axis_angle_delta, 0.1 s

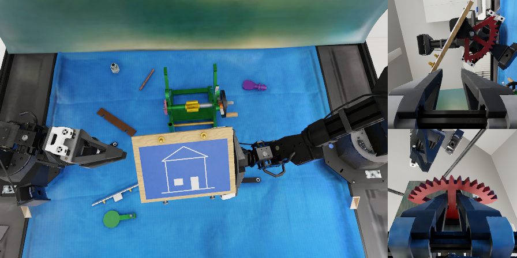R -81 5 216, -20 96 21, -82 -4 -58, 9. L -66 144 278, -22 -98 -2, 10 0 -100, 23. Camera -207 3 771, 36 -1 -93, -3 -100 0

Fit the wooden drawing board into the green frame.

right position: 0.0 -0.2 0.4; rotation: 0.04 0.99 -0.09 11.2; gripper: 0.0
left position: 0.2 -0.2 -0.1; rotation: 0.29 0.61 0.74 0.5; gripper: 2.3
